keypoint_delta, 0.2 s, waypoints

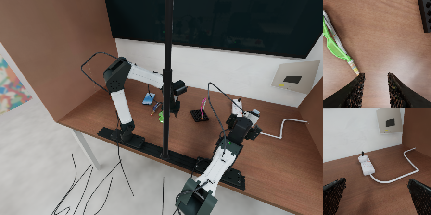R 426 497 499, 66 11 75, 74 12 -67, 91. L 68 579 635, 20 97 12, 96 -16 -24, 37. Camera 675, 0 63 77, 100 0 0

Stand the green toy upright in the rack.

R500500500 L497502513491505478479503461
